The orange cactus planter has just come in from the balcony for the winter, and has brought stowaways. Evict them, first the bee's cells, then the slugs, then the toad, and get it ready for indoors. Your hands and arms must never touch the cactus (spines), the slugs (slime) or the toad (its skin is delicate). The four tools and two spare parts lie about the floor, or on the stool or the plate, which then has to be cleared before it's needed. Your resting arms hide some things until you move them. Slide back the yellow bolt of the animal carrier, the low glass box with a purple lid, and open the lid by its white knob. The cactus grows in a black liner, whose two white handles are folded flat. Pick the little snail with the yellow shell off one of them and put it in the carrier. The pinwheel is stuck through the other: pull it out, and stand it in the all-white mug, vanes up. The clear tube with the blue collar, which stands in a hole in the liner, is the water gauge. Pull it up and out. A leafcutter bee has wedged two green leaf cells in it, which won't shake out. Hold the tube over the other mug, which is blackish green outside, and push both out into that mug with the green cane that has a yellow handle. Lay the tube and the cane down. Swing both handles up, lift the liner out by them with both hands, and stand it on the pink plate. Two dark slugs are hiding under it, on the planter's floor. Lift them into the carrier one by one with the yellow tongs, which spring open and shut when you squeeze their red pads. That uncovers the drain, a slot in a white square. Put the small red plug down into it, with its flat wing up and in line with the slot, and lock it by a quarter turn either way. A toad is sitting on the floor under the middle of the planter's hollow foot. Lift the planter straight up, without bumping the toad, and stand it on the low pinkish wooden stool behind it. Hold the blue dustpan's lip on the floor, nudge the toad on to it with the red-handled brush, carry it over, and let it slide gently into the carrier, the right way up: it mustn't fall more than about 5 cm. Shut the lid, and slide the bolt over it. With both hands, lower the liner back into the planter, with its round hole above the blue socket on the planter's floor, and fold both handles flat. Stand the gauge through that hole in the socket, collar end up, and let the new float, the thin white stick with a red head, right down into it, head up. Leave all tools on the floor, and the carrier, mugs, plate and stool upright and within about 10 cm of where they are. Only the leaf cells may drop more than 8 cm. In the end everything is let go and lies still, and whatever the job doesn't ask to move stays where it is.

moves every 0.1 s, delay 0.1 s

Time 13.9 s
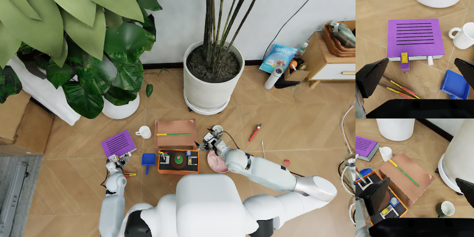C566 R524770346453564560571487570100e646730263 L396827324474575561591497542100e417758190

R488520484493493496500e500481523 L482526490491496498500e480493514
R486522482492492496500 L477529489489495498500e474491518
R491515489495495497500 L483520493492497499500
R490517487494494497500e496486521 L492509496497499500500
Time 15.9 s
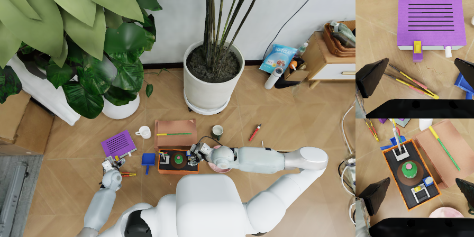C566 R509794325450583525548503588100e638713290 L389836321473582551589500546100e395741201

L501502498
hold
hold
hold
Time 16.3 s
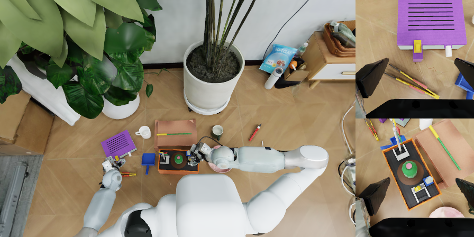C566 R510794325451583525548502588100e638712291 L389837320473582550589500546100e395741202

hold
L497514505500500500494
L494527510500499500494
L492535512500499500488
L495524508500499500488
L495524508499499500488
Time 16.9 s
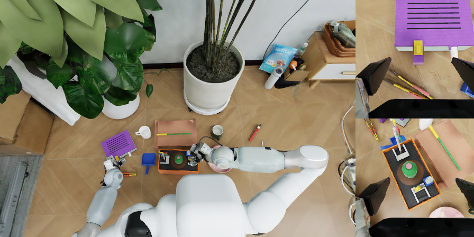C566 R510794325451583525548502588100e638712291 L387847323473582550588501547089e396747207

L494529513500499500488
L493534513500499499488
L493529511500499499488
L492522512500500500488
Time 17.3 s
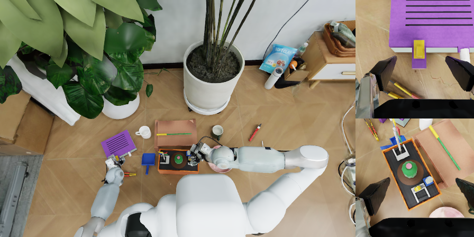C566 R510794325451583525548502588100e638712291 L385858328473582550588500547074e399753212

L495512508500500500488
L498505503500499500488
L501501501500500500488
L502501501500500500488
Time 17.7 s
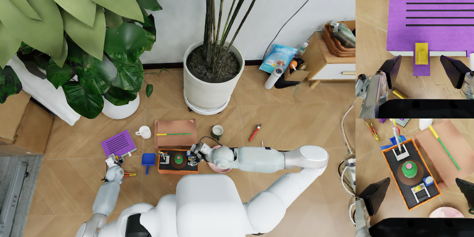C566 R510794325451583525548502588100e638712291 L383861330473582550588501547059e400756215

L501500502500500500488
L500500502500500499488
L500500501500500499488
L500500501500500500488
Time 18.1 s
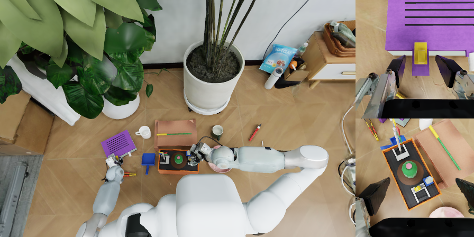C566 R510794325451583525548502588100e638712291 L384862330473583549588500547045e400756215

L500499501501500500488
L500499501501500500488
L500500501500500500488
L500500501500500500488
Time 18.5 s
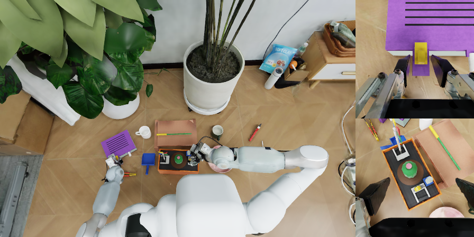C566 R510794325451583525548502588100e638711291 L383862330473582550588500547030e400756215

L500499501500500500488
L500499501500500500488
L501500501500500500488
L501500501500500500490
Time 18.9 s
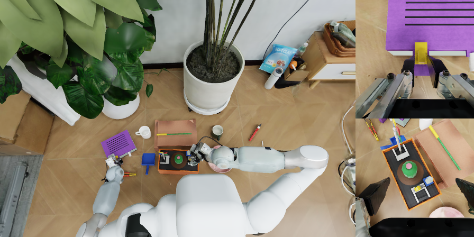C566 R510794325451583525548502588100e638711291 L383862330473582550588501547015e400756215

L500499501500500500492
L500499501500500500493
L500500501500500500494
L500500501500500500495
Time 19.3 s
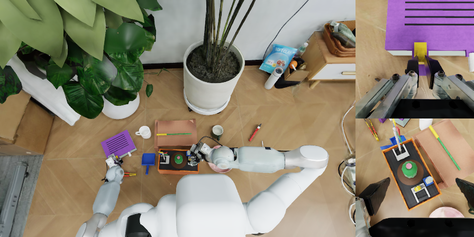C566 R510794325451583525548502588100e638711291 L383862330473582550588501547010e400756214

L501499501500500500495
L503499497500500500504
L505499492
L507499489
L507499489
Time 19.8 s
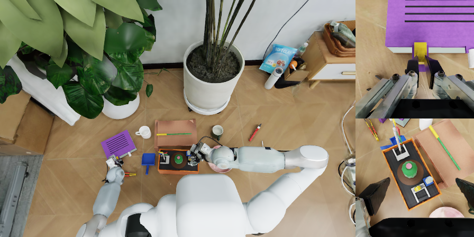C566 R510794325451583525548502588100e638711291 L385862327473582549588501547010e400755213

L504499494
L502499498
L501499501501500500529
L501499501500500500529
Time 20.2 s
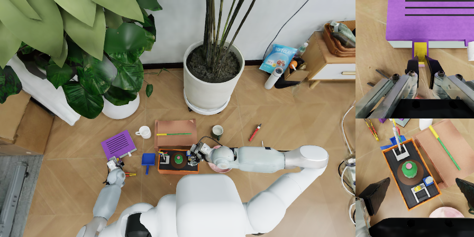C566 R510794325451583525548502588100e638711291 L386861326473582550588501547014e400754211

L501500501500500499523
L501500501500500499508
hold
hold
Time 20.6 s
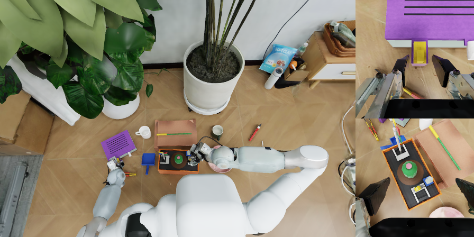C566 R510794325451583525548502588100e638711291 L386862325473583549588500547037e400753210

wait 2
L502481496
L505463491
L505470495
L505489499
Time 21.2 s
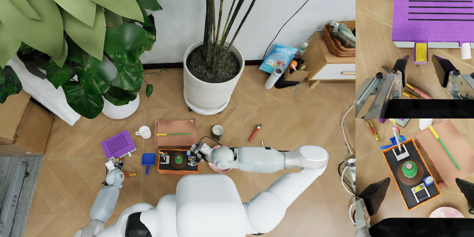C566 R510794325451583525548502588100e638711291 L387852324473582550588500548037e398750208

L502500498
hold
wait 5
L509500505507500504509
L518499510514500508509
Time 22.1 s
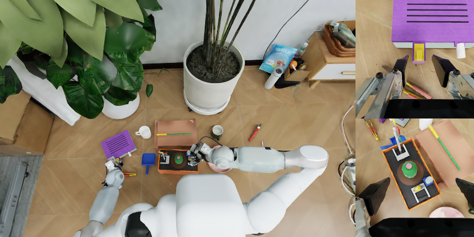C566 R510794325451583525548502588100e638711291 L386851325470579553588501548039e399751206

L530505507516500507507
L528506507516500507500
L525511508515500508500
L524515509515500508500
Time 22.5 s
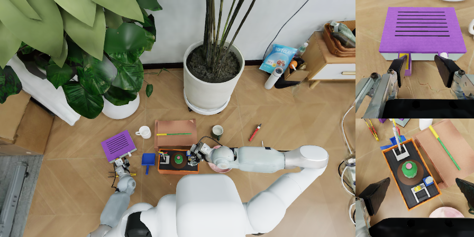C566 R510794325451583525548502588100e638711291 L396852330461559571588501547045e409759204

L524521509515500507500
L523525509515500508500
L518527511513500507500
L513529514511500506500
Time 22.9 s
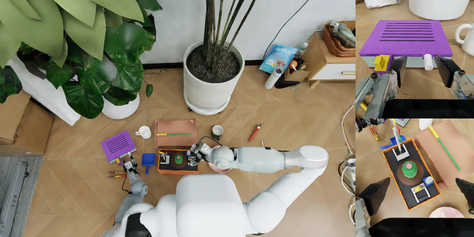C566 R510794325451583525548502588100e638711291 L406859335456537582588500547045e421771208

L500523517506500504500
L494521518
L492509512e511508511
L498504505e509505502
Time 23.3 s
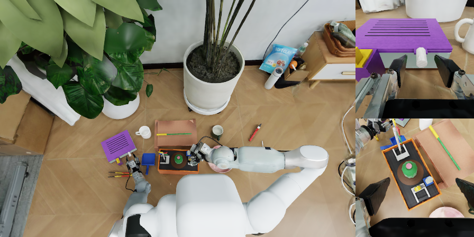C566 R510794326451583525548502588100e638711291 L404865341455531584588501547045e428777215

L500502499500499500494
L500502499499500500494
L501501500500500500488
L501500500500500500488
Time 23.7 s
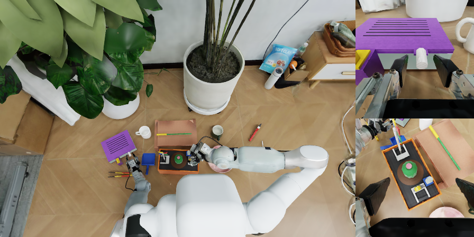C566 R510794326451583525548502588100e638711291 L404866341455532583588501547039e430778215

L501500500500500500488
L501501500500500500488
L501500500500500500488
L501500500500500500488
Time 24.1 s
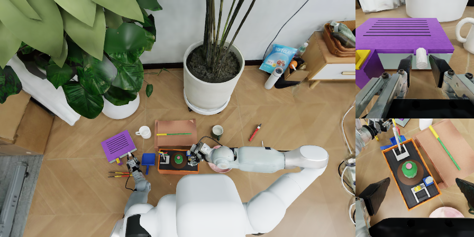C566 R510794326451583525548502588100e638711291 L404866341455532583588501548024e430778215

L501500500500500500488
L501500500500500500489
L501501500500500500491
L501501500500500500491
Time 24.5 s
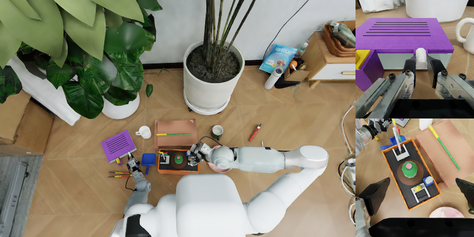C566 R510794326451583525548502588100e638711291 L404866341455532583588501547016e430778215

L501500500500500500495
L501500500500500500495
L500481502496500497494
L499462504491500495504
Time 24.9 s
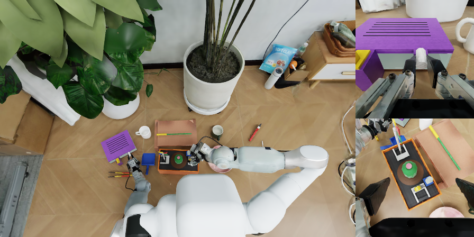C566 R510794326451583525548502588100e638711291 L404865341455535582588501548016e427776214

L497448511490501494500
L495443517492501494500
L492443523493500495500
L490445527493500495500
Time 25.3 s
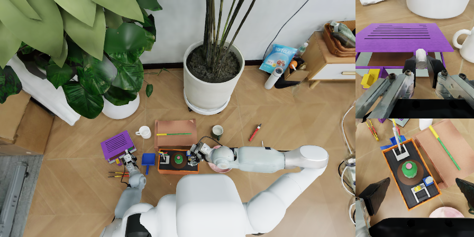C566 R510794326451583525548502588100e638711291 L402848344459553574588502548016e417769210

L488449532492501494500
L485449536492501495500e487498525
L482452541493500496500e489501535
L481458542493499495500
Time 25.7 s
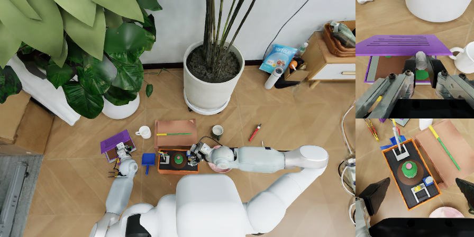C566 R510794326451583525548502588100e638711291 L397832354464568565588501547016e409766219

L481466540493500495500
L481473537494500496500e481487546
L483481531495499497500e479482540
L482486530494500498500
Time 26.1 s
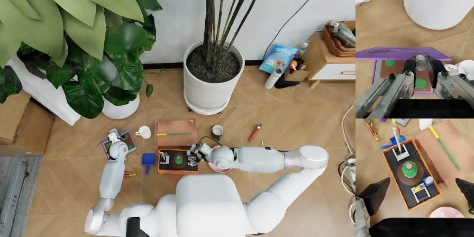C566 R510794326451583525548502588100e638711291 L391822367470576557588500547016e403763236

L482489532493500497500
L483492529493499496500
L482496529493500497500e476458546
L482499529492500497500e479454547
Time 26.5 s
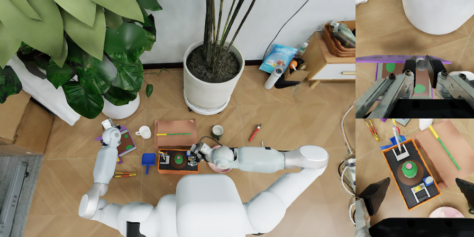C566 R510794326451583525548502588100e638711291 L385818379474583550588499547016e397753252

L482501526492500497500
L488503514495500499500
L490505510496500499500
L491506511496500499500e498476524
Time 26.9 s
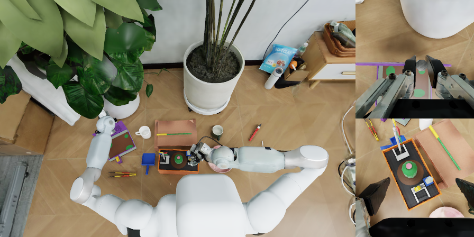C566 R510794326451583525548502588100e638711291 L380817387478587544588499547016e393740266

L490506511495499499500
L491507508496500499500
L493507505497500500500
L494507503497500500500
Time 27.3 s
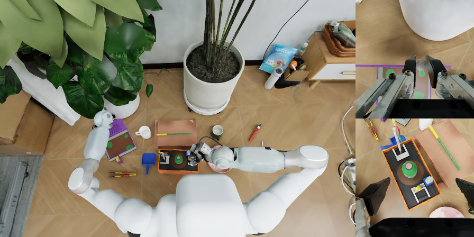C566 R510794326451583525548502588100e638711291 L378817392479589541588499547016e392733274

L495506503496500500500e502484516
L494507503496500499500e503483516
L494507503497500500500
L495506500
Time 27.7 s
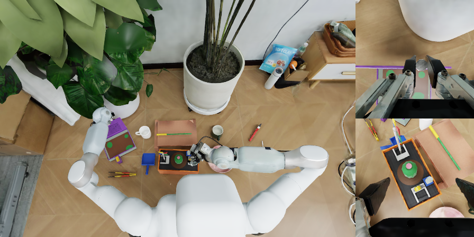C566 R510794326451583525548502588100e638711291 L376818395481590539588499547016e393728279

L497505497
L498505496e500494503
L498505496e500495503
L498505496
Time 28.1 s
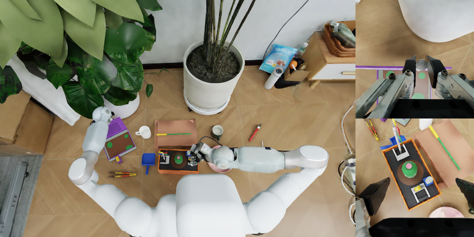C566 R510794326451583525548502588100e638711291 L376818395480590538588499547016e394726281

L499505496
L498505496
L498505496
L498505496
R500506499497507499460 L498505496498500500531
R501512498495515498460 L498505496498500500531
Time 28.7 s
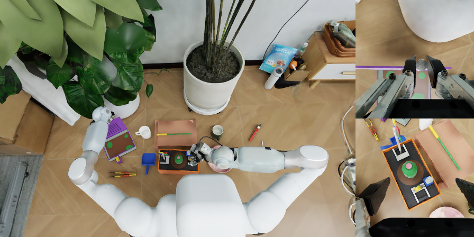C566 R510795326453584526552503585094e636713293 L376819395481591537588500547020e393725280

R499514496495517498460 L501491494499499500524
R498514494495517498467e480507523 L505476492500500500509e488481490
R497513493495517498479e478505524 L506467492e485476487
R499514495495516497488 L504466492
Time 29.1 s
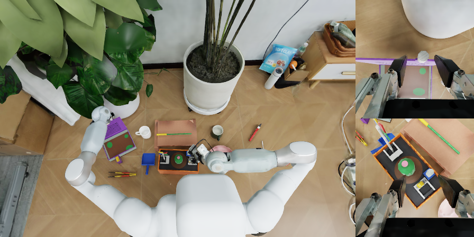C566 R511801326463588531573506568044e630718299 L377812391480591536588500547045e391722278

R499515495495517498500 L505481495
R500515497495518498500 L504492500
R499515495494518498500 L501498501
R499514497495518498500 Le499488503
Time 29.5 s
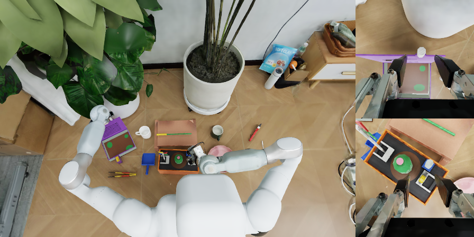C566 R512807325475591532588508546041e621725305 L378808390480591536588500547045e388718276

R499514497495517498500 Le499486503
R499515496495517498500 L497498500
R499515497495518498500e475508514 L498499500
R499515496494518498500e474502516
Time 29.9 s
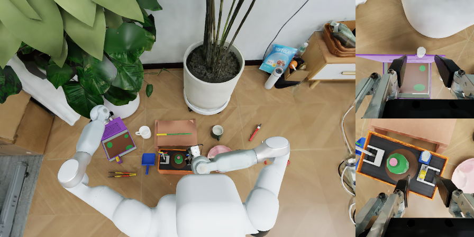C566 R513813323486594530597508521041e612731309 L378808390480591536588501547045e388715277

R501508501497510498500 Le499490502
R501507501498509498500 Le499488503
R501509499497511498500e483494512 L497499500
R499510498497511499500e482490514
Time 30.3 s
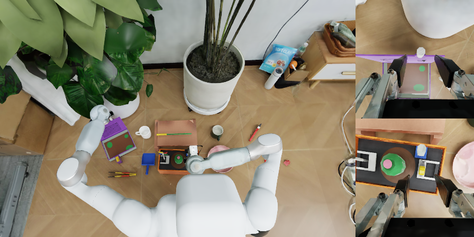C566 R514817322493596527600506504041e606731313 L378808390480591536588501547045e388713277

R501504504500506499500
R501505501499506498500
R500506499498508498500e486490510 Le500490503
R499508498497509499500e485487512 Le500488503
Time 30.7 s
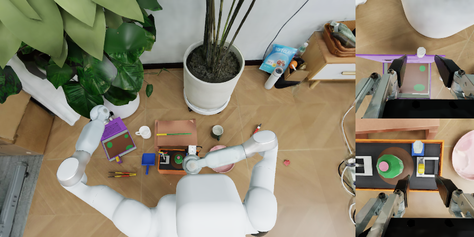C566 R515820321498597525600504493041e601729316 L378808390481591537588500547045e388712278

R501506503498508499500 L498499499
R501504502499505499500
Re496496503
Re498495503
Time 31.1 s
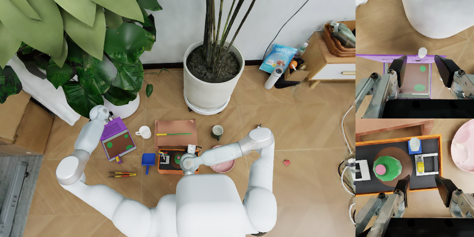C566 R515821322501597523599502485041e597726319 L378807390480591536588500547045e388710278

hold
hold
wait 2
R501515504500498500500
R502529507500495500500
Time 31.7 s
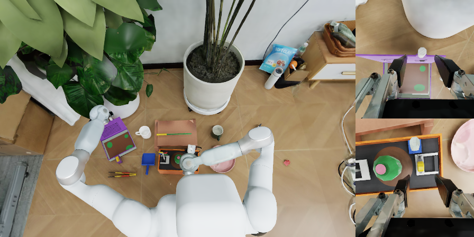C566 R514823323500597524599503487041e596726319 L378807390480591537588500547045e388709278

R505532505500496499500e497501501
R505532505500497499500e495500502
R503532508500496499500
R504527507
